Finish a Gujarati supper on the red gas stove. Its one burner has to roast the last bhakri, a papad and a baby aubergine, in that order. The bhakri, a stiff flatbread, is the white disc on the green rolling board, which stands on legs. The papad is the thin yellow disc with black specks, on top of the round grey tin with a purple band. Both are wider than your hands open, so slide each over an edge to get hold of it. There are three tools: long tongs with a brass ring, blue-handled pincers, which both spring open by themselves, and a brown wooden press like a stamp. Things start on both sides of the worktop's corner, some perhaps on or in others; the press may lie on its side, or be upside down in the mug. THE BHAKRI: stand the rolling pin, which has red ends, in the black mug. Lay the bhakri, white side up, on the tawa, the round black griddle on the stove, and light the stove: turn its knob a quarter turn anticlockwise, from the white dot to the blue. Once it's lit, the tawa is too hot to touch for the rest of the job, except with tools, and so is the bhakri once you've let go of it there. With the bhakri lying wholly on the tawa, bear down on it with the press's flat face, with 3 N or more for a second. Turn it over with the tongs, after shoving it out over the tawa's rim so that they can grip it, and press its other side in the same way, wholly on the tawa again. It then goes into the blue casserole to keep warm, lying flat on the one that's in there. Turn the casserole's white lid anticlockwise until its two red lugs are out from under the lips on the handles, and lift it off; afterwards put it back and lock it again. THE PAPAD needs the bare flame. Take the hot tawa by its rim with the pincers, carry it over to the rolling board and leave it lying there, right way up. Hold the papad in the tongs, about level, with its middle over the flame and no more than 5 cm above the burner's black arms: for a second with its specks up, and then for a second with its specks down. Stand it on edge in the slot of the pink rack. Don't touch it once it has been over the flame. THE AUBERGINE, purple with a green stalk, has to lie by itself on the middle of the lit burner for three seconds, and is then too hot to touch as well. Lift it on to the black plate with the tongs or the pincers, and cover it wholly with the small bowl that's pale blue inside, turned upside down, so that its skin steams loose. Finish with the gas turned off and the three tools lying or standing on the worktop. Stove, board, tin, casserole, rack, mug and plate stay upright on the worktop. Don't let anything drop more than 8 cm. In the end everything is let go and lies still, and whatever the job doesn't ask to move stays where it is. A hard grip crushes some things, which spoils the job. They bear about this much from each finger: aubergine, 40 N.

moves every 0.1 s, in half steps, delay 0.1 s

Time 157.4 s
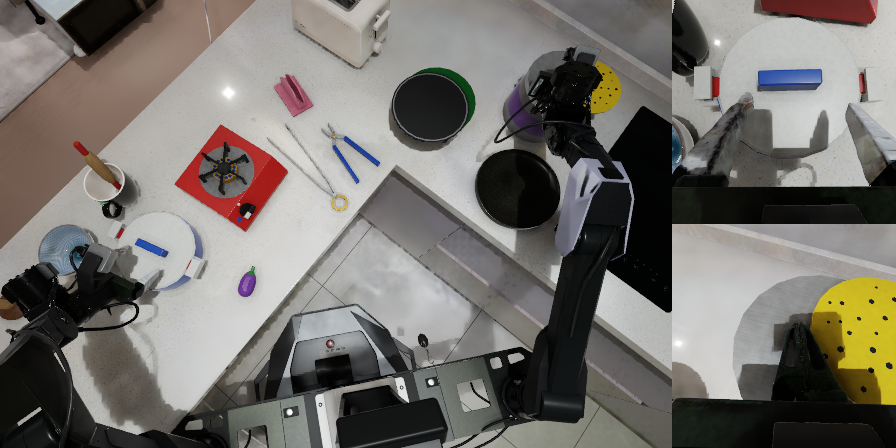C576 R624696387534546582592500462000 L399706286530571564591500458087

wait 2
R504504499
R509506497
R517506497
R523506494
R526506492
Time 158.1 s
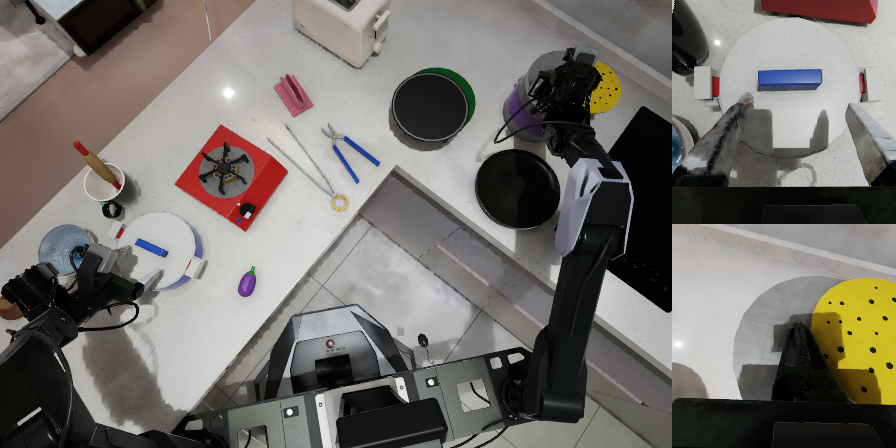C576 R624696387534546582592500462000 L399706286530571564591500458087

R532506491
R534506489
R530506491
R517506493
R509504495
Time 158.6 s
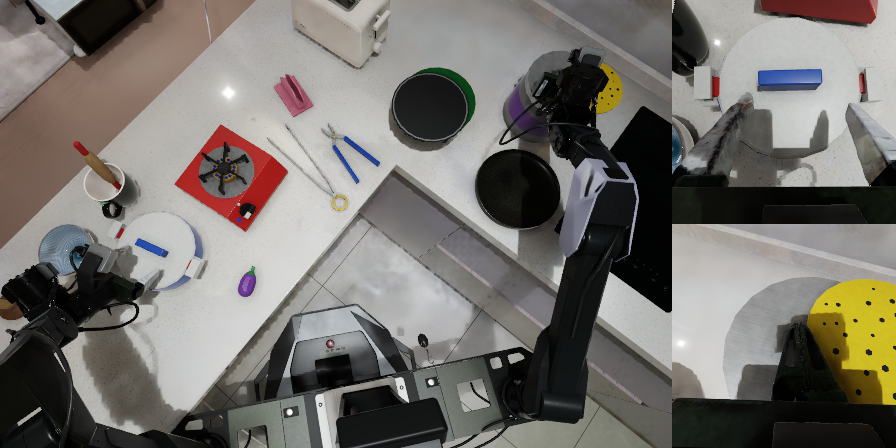C576 R626696387532546583593501463000 L399706286530571564591500458087

R502502498
R496502499
hold
hold
hold
